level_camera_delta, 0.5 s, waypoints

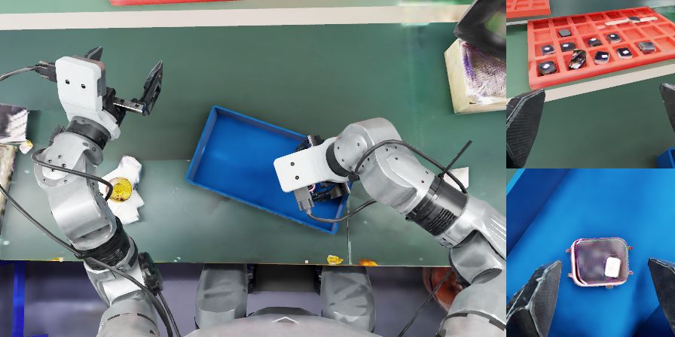R 43 676 84, -43 89 -13, -30 0 95, 63. L -199 530 226, 28 30 91, 96 -2 -29, 82. Camera 700, -6 99 15, 100 6 0

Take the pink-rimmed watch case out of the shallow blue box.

R501507497498500499457
